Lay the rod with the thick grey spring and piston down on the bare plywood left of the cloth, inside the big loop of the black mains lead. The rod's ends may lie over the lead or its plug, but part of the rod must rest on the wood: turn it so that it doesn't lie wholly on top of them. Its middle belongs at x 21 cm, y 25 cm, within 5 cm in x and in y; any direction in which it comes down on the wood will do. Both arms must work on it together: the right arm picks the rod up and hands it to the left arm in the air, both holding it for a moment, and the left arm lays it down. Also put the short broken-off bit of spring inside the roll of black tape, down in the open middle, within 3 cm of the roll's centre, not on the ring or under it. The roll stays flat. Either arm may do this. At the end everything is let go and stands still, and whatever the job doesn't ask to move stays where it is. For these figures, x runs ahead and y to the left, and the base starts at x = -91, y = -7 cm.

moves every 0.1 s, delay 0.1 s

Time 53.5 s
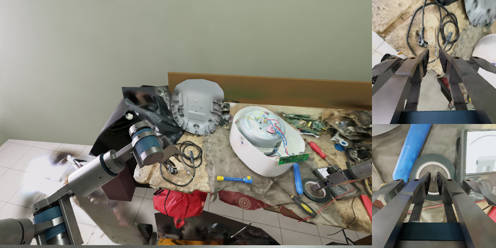C543 R654701350496597524599500516017e652621251 L491671365522591535579462548023e413622294 E500543

hold
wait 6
R500488500
R501477500
R501464495
R502453489
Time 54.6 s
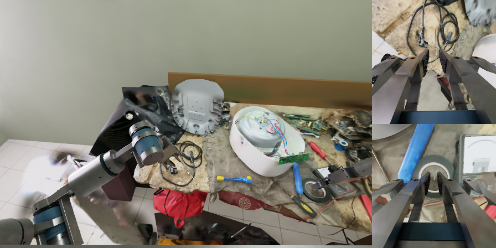C543 R654695349496597524599500516017e653619251 L491671365522591535579462548023e413622294 E500543

R504454479
R504459471
R504471476
R503480482
R502490490
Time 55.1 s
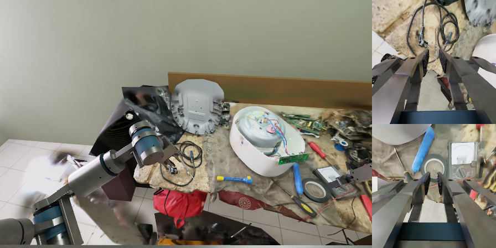C543 R655674339496597524599500516017e660613245 L491671365522591535579462548023e413622294 E500543

R501498497
hold
hold
hold
hold
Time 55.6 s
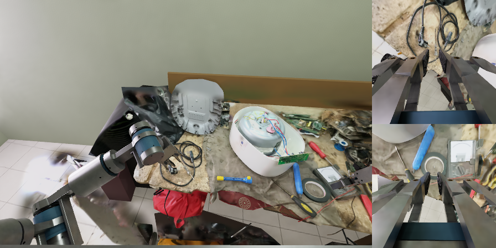C543 R655673338496597524599500516017e661612243 L491671365522591535579462548023e413622294 E500543

hold
hold
hold
hold
hold
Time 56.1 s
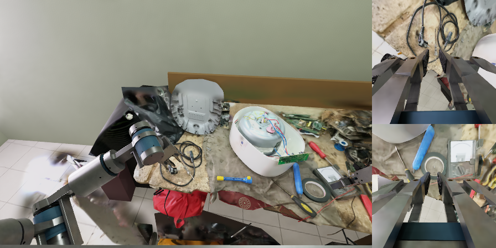C543 R655673338496597524599500516017e661612243 L491671365522591535579462548023e413622294 E500543

hold
hold
hold
hold
hold
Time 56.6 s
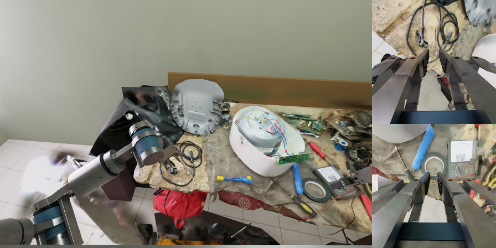C543 R655673338496597524599500516017e661612243 L491671365522591535579462548023e413622294 E500543

done
